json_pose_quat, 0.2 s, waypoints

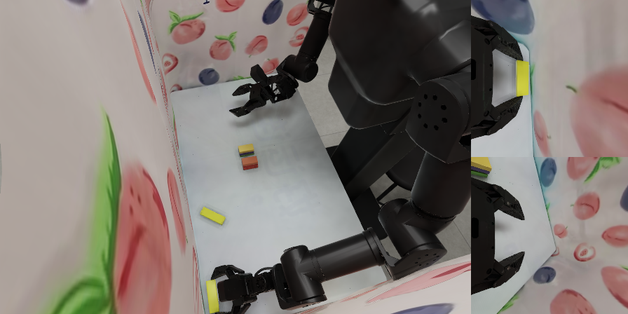R 246 -337 89, 78 -32 -53, -38 -93 0, 85. L 469 349 22, 70 -4 -71, -6 -100 0, 91. Camera 400 387 972, -12 -47 -88, -97 24 0
{"right": {"position": [0.246, -0.337, 0.089], "rotation": [0.091, 0.859, -0.170, 0.474], "gripper": 0.085}, "left": {"position": [0.469, 0.349, 0.022], "rotation": [0.012, 0.924, -0.027, 0.380], "gripper": 0.091}}

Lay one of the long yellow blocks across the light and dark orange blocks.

{"left": {"position": [0.467, 0.350, 0.021], "rotation": [0.012, 0.925, -0.023, 0.380], "gripper": 0.076}}
